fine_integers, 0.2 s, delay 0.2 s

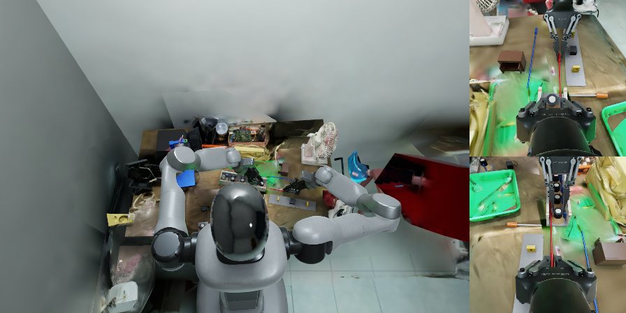R 401 -272 34, 15 56 -81, 97 -25 0, 9. L 452 -153 47, -12 -57 -81, -98 22 -1, 25. Camera -193 9 1502, 49 -1 -87, -6 -100 -2
40141,-27167,3413,-21186,-16479,-6806,852,45248,-15256,4746,16300,-20390,5296,2550

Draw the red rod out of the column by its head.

38491,-32975,3170,-21271,-16449,-6698,0,45245,-15239,4759,16317,-20396,5287,0
